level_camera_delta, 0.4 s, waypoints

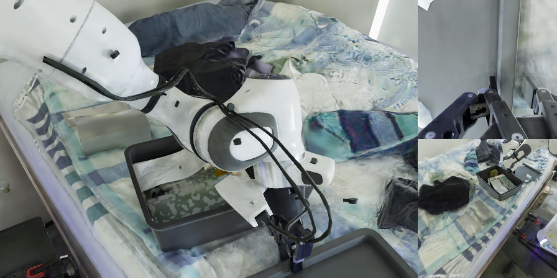R 151 605 388, 16 92 -36, -34 39 85, 35. Camera 672, 0 63 77, 100 0 0

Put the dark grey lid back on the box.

R501503498499498497465
